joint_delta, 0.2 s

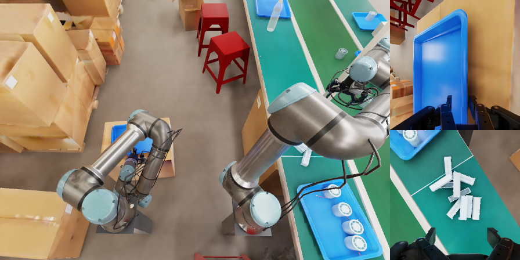R joints 38 -73 81 -97 -90 -20, 478 -705 269, 0 0 -100, 54 84 0, 88. L joints 61 9 131 -269 -63 -119, 428 358 -262, 71 12 -69, -68 -11 -72, 33. Camera -130 -31 1015, 50 -1 -86, 1 -100 2

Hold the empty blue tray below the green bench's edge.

L486537459455535514489
